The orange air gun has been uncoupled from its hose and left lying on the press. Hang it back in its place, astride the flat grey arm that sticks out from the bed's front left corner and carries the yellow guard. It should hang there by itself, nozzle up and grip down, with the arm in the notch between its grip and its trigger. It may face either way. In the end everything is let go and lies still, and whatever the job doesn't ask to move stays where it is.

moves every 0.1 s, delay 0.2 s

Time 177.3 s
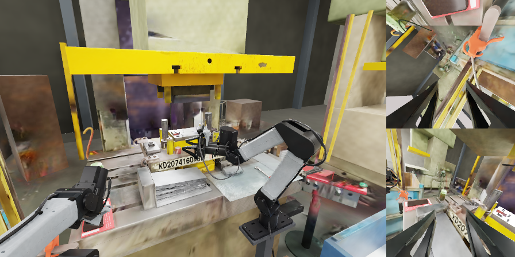C516 R490579444402495522522472594053 L395606373420545540492559420050

L504503503499503498500
L504503503499503497500
L504503503499503497500
L504502502499503498500
L504502502499502498500
L504501502
L503501501
L503501502
L503501502
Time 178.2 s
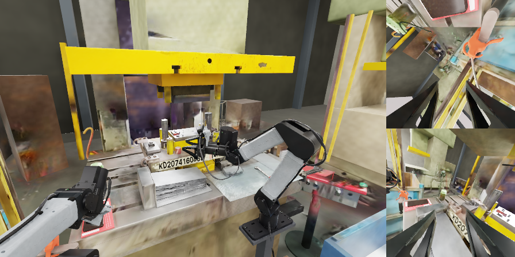C516 R490579444402495522522472594053 L395607374421546541492558419050

L503501502
L503501502
L503501502
L503501502
L503501502
L503500502
L502500502
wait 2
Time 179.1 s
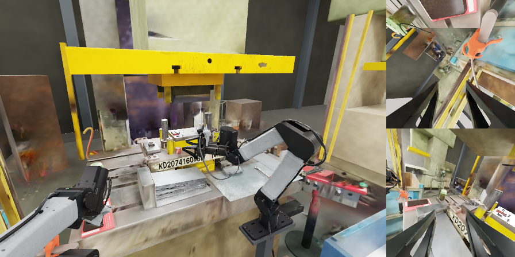C516 R490579444402495522522472594053 L395607374422547541492558419050

hold
hold
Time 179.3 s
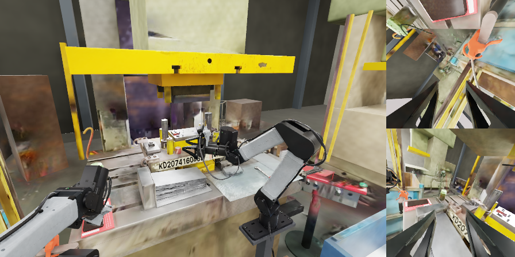C516 R490579444402495522522472594053 L395607374422547542492558419050

done
